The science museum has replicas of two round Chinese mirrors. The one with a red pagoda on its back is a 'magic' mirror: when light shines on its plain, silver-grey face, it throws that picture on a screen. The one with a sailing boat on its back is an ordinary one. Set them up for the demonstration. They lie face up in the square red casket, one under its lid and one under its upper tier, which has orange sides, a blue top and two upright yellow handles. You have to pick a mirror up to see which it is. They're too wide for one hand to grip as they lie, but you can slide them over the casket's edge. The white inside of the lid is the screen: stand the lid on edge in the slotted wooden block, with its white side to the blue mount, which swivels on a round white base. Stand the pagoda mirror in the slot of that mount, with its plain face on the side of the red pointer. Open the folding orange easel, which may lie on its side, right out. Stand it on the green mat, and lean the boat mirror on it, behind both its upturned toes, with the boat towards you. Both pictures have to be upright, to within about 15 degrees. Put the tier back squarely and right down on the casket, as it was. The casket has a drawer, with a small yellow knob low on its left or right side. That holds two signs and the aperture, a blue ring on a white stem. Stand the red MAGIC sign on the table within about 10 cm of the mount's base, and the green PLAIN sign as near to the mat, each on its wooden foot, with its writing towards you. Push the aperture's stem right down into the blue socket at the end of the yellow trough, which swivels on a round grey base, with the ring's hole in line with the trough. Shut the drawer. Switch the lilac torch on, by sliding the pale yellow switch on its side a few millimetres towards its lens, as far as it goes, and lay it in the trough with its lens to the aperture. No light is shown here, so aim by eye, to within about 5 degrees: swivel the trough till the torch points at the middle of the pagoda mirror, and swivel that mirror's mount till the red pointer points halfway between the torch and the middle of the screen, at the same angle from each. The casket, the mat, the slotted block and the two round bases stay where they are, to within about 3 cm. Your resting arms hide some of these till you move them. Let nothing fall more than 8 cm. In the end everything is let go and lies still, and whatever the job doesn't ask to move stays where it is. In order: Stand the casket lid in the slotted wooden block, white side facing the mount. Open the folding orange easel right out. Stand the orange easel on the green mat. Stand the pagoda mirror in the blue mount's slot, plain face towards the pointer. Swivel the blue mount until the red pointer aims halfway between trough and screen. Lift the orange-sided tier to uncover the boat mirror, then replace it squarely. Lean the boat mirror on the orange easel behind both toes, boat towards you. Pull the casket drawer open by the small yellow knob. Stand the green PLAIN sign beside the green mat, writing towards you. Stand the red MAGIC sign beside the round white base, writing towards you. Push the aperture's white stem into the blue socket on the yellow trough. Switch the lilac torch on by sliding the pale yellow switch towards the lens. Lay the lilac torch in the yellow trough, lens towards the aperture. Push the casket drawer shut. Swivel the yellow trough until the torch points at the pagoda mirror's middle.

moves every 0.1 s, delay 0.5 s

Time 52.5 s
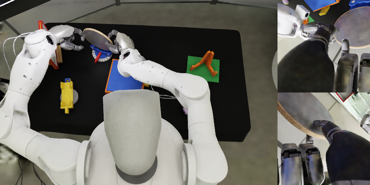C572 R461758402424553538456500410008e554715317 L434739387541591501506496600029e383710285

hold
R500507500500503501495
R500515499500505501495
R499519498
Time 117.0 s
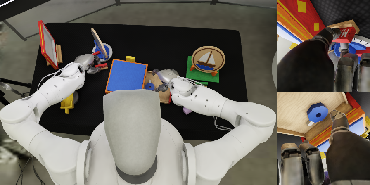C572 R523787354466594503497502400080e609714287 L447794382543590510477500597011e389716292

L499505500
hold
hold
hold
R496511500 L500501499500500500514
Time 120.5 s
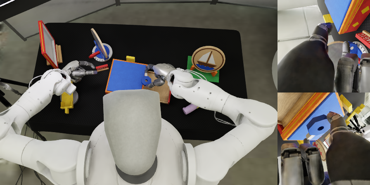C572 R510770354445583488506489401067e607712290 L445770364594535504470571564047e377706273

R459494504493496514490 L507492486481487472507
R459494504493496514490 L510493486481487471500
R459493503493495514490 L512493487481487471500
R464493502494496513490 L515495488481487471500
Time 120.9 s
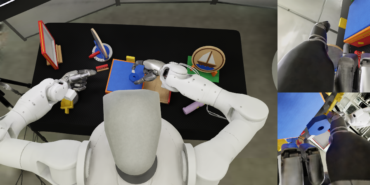C572 R493764356429566476515481403067e600716296 L446765357598495520498594535057e375704269

R469493502495497511490 L518496489482486471500
R475493502496497509490e479504510 L516498491486489478500
R479492502496497508490e482502508 L513499494490493484500
R489495501498499504490 L507499497495496492500
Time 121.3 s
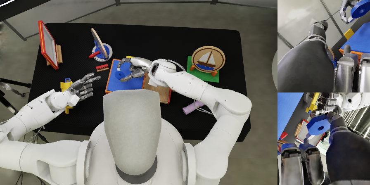C572 R476762357419547465526475407067e589722303 L451761351581463545536592511063e375705266

R496498499 L502500499
hold
hold
hold
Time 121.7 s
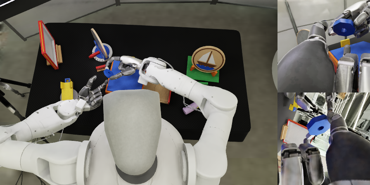C572 R465759358415533459533472410067e580726306 L457760347556450566566575502063e375708267

L508494509501501499500
L515488518
L514488516500501499500
L510491511
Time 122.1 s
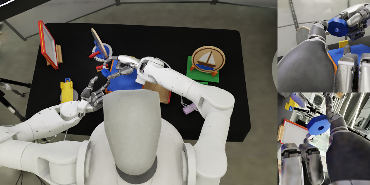C572 R464759358415532459533472410067e578726307 L458760347554450567567574502063e376709268

L504497506500501499489
L500502504501501499489
L500502502500500500460
L501500500500500500460
L501500499500500500460
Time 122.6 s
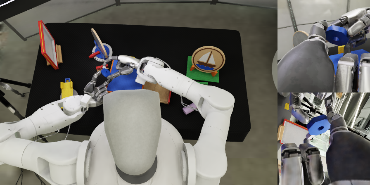C572 R464758358415532459533472410067e578726307 L463755353555449567567574501063e377711270

L502500499500501500460
L502500499500501500460
hold
hold
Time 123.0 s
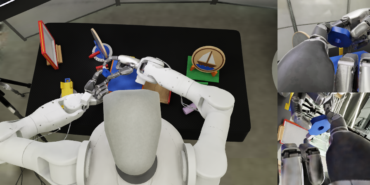C572 R464759358415532459533472410067e578726307 L462756355554449567568574501049e377712271

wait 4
R500500500500500500514
R501500500500500500507
R501501499500500500510
R501502499500500500506
R502503499500500500509
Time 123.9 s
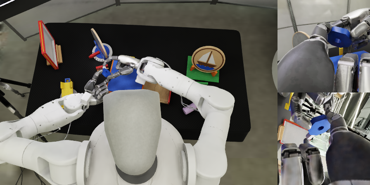C572 R464759358415532459533472410067e578726307 L462756355554449566568574501049e377712271

R502503499500500500508
R510499503
R519495507
R521493509 L489502502495497496490
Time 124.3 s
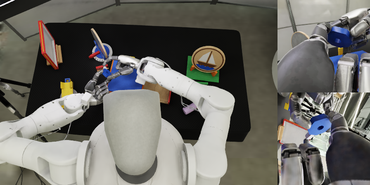C572 R464758358415532459534473410073e579726307 L463756354555449566568573501049e377712271

R520493509 L480504503490495493490
R526500501502499495500 L473504504487493491490
R532508493503499492500 L469504505485492489490
R546515486504498488494 L464505506482491487490
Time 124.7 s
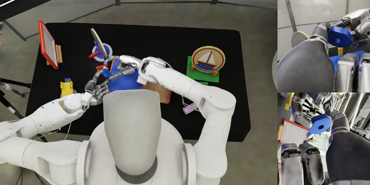C572 R468758359415532458534473410080e581725306 L463756354555449566568573501049e377711270

R558518482506498484494 L460506507480491486490
R562519483507498484494 L459506506480491486490
R562519483506498484500 L459506506480490486490
R562518482506498484495 L459507506479490486490
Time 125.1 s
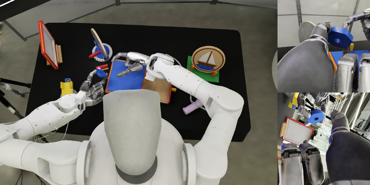C572 R479757359417537458533473410080e589721303 L452758356540456580578562495049e375707267

R562518482506498484500 L460507506479490486490
R561518482506498484494 L460508505480490486490
R561518482506498484500 L461509504480490486490
R561518481506498484495 L465513503481491487490
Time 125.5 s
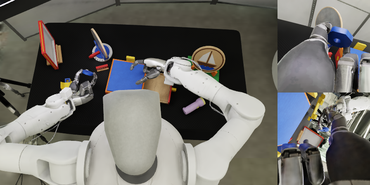C572 R504765352430559460531475408073e603714293 L435761358519477595591540491049e373701262

R561518481506498484500 L468516501483492488490
R561518481506498484500 L476516501487494491490
R561518481506497484500 L483516501491496494490
R561517481506497485500 L492515500496498497490
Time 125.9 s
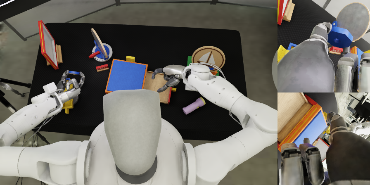C572 R531773344448578465529477407064e614707280 L417765360502506600599516497049e373696259

R560517481506498485500 L498514500
R547514484504499488500 L500508500
R534510488503499491500
R518506494502500495500
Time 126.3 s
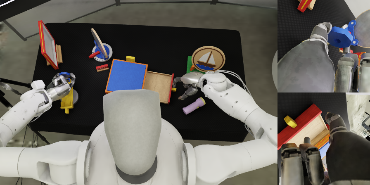C572 R557781337470591472528480406060e621702266 L406772361495527596600502504049e372696259

R505502498
hold
hold
L499502500500498499490
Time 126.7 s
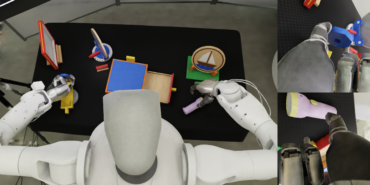C572 R578787331488597479527483405060e623699256 L406775360495527596600501505049e373698260

L499504500500497499490
L500506500
L500506500
L500506500
L500507500
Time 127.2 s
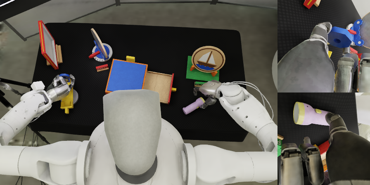C572 R579787331489597479526483405060e623699254 L405776361494527596600501506049e373698260

L500509500
L500509500
L500507500
L500505500
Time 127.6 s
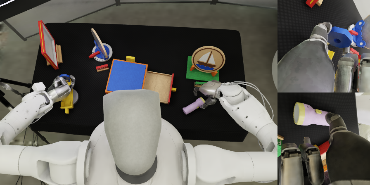C572 R579787330489597479526483405060e623699254 L405778360493527596600500508049e373699261

L500503500
hold
hold
hold
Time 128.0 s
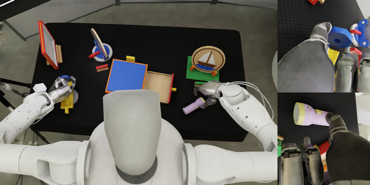C572 R579787330489597479526483405060e623699254 L405782360493527596600500508049e373701262

R499510498 L500500500500500501514
R498520496501499500500 L500500500500500501507
R497521495 L500499500500500500511
R497520495501499499500 L499498500500500500508
R498515497 L499497500500500500511
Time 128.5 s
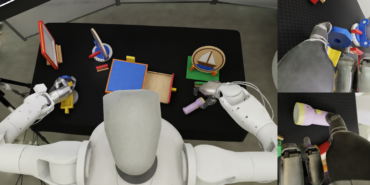C572 R579787330489597479526483405060e623699254 L405782360493527596600500508049e373702263

R499510498 L499497501500500500508
R497504499500500500480 L500495491
R494501500500500500480 L500493480
R496500501500500500460 L499493478
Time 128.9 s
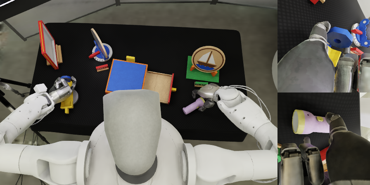C572 R578796328490598481527484405060e623700256 L405782360493527596600501508056e373701262

R499500500500500500463 L499494479
R500500500500500500468 L500496488
R500499501500500500468 L500499498
R500499500500500500468
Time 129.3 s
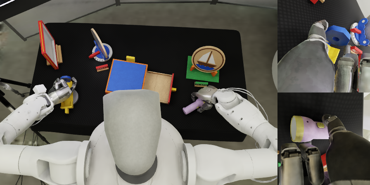C572 R577798328491598481527484405038e623701257 L405780356493527596600500507063e373699260

R499500500
R500491501 L512492500505505505500
R500483500 L525484499510511511500
R497478505502501502490 L538478500516516518500
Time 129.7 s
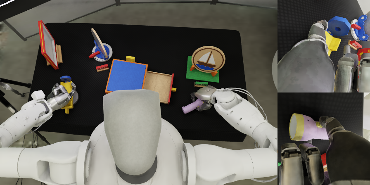C572 R577798328491598480527484405035e622701257 L405779351493527596600501507063e372694257

R494476509503502503490 L547475501520519523500
R490475515505503504490 L547477504520519525500
R486474520507504505490 L546480506520517527500
R481476527509504507490 L545483509520515528500
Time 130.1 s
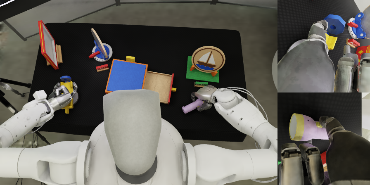C572 R577795328491598480527484405035e623700256 L411775351499520598600509499063e372694257

R477479533511505509490 L544485511520514528500
R476480535512506509490 L545487512520514528495
R476480535512506509490 L544488514521513529495
R475479535512506509490 L545490516522511529500
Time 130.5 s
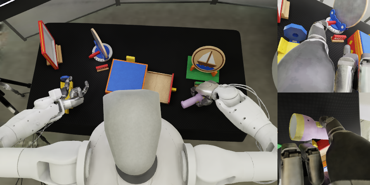C572 R572784334484598488524492403035e623699255 L431766352525495597584550481063e373696259

R475480534511505509490 L546491517522510528500
R475480534511505509490 L547492517523510528500
R475480534512506509490 L547493518524510527500
R475480534512506510490 L550493519525510526500
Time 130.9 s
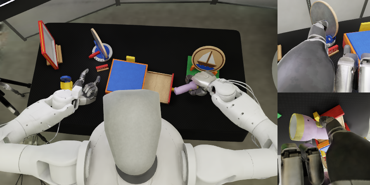C572 R562775349470595507515512402035e622701260 L450761358550485585549586487061e375703266

R475480534511505510490 L552493520526510525500
R474480534511505509490 L555492521528510523500
R474480535511506509490 L557492521529510522500
R476482532511505508490 L560490520530510519500
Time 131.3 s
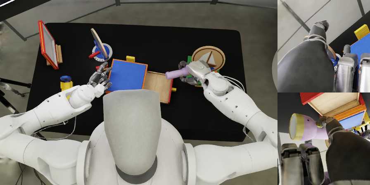C572 R551766364459587527503531405035e620704268 L470758366569484571506599516061e382714280

R478484528510504508490 L563488519530511516500
R483487522507503507490 L551490514523509511500
R486489518506503505490 L537492509517506506500e530510511
R492494510504502502490 L519496504508503503500e514510502
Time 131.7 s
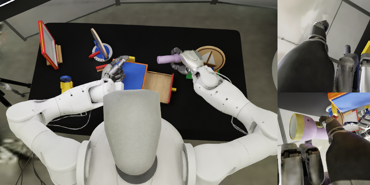C572 R540757379450574545489546412035e615708278 L492756376584488553476580556061e397721297

R497499502 L505500499
hold
hold
hold
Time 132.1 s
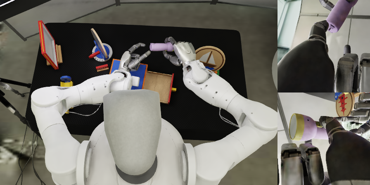C572 R532751389446563556479555419035e610712286 L513752384592488538472548583061e411724309

hold
L512498505499499500500
L525496510499497500500
L524496508
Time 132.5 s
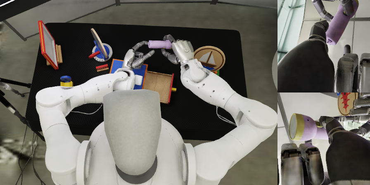C572 R531751390446562557479556420035e609713288 L515752383592489537473548583061e416726310

L517498505
L507497504499500500479
L501495503499500500479e499504498
L498497503500500500460e498505496
L498501501500500500464
L499501501500500500468
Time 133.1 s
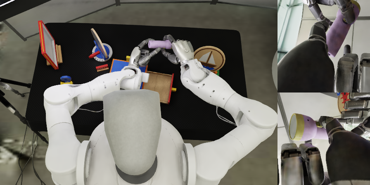C572 R531751390446562557479556420035e609713288 L523751387591489540470549582061e421727312

L499500501500500500468
L499500501500499500468
hold
hold
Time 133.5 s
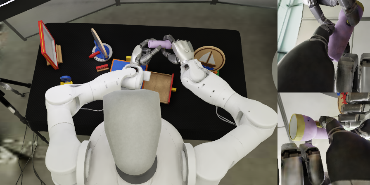C572 R531751390446562557479556420035e609713288 L523749388591489539471549582036e422727312

hold
hold
R501500500500498499490
R501500500501496498490
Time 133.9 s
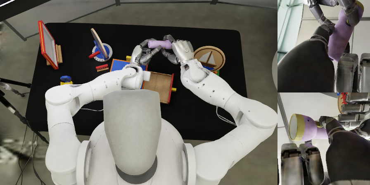C572 R531751390446562557479556420035e609713288 L523749388591489539471549582036e422728312

R501500500502496497490
R502500500502496497490
R502501500502495497490
R502501500502495497490
R501501500501498498490 L498500501
L498500501
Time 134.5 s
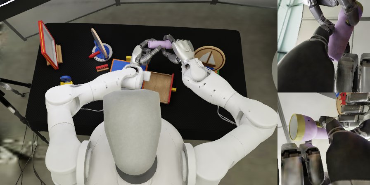C572 R532751390445562556484557420035e609712287 L524749388591489539471549582036e423728312

L499500502
L499500502
L498500502
L498500502
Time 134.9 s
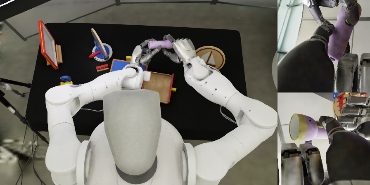C572 R532751390444563554491560421034e609712287 L524749388591489539471549582036e423728312

L498500501
L498500501
L498500502
L499500502
L499500502
L498500502
L498500501
R502501500499500500514 L498500501
R503502500499500500508 L498500502
R503502500500500500514 L499499502
R503503500500500500510
R503503500500500499514
R503503500500500500510
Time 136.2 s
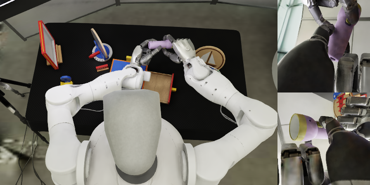C572 R532751390444563554491560420034e609712287 L524750387591489539471549582036e423728312

R507495494500500500505
R511487488
R512484488 L486501495496501498490e484504492
R512485488 L471502490491502496490e469502486
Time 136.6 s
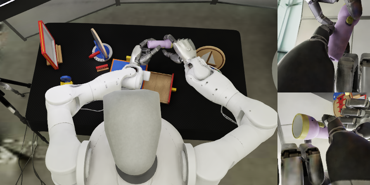C572 R533751390444563554491560421050e610712286 L523750388591489540470549582036e422728312

R512503486491504503491 L452507486485501494490
R512521484482507507491 L441506482481501491490
R515536476473510510478 L437507481478500490490
R518544470466512512482 L438506480477499490490
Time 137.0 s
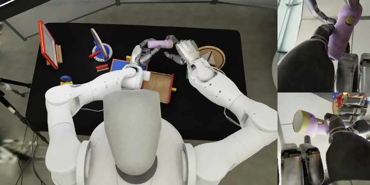C572 R537747386444563554492560421054e613710283 L521749387591488539472551581036e418727309

R519547469465513513477 L439507478475498490490
R519546469465513513483 L439507476474497489490
R519546468465513512485 L439507475472495487490
R520546468465513512491 L440508475470493486490
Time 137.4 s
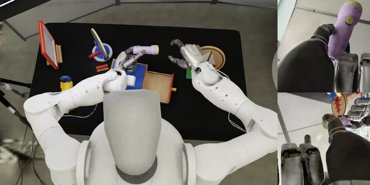C572 R542754378442570542479537409035e616708276 L499751379590487541482575564036e399724298

R515537475472510510500 L442508475470491485490
R511527482480507507500 L444508475470490483490
R505513491490504504500 L448509476471488482490
R501503498 L451510477472486481490
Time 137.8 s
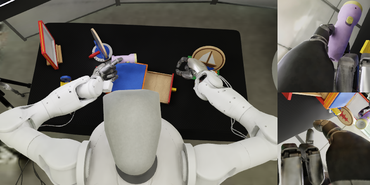C572 R551775364434574514459480411000e618708271 L473753368586488550497596528036e382714280

L454511478473484480490
L456511480475483480490
L459511481477481479490
L461512482479479479490
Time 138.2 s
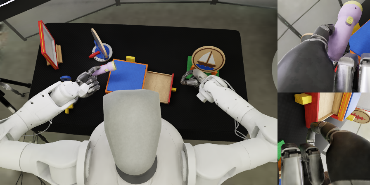C572 R556786356427568499453450427000e618709271 L450757356574492567524596485036e374700264

L462514483481477479490
L464514484482475479490
L466515485485474479490
L467515486487473480490
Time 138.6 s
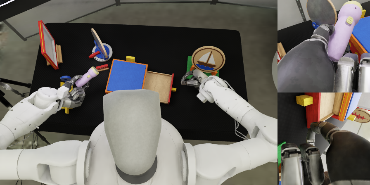C572 R556786356427568500453450427000e618709271 L431761347552500585560571463036e372690254

L472518488489475483490
L477521490492477485490
L488521495496487492490
L498520499499498498490
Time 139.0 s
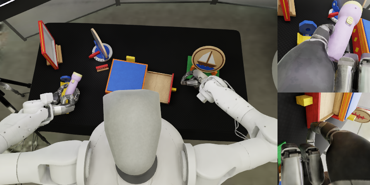C572 R556786356427568500453449427000e618709271 L416767340519512597590537478036e373684249

L501510500
L501502499
hold
hold
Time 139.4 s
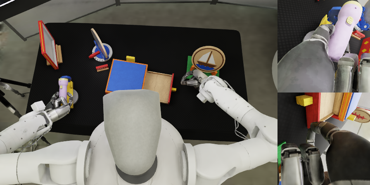C572 R556786356427568500453449427000e618709271 L406776336492523597598517504036e373685249

L500506500498499501490
L501511501496498502490
L501512501497498502490
L501512500497499501490
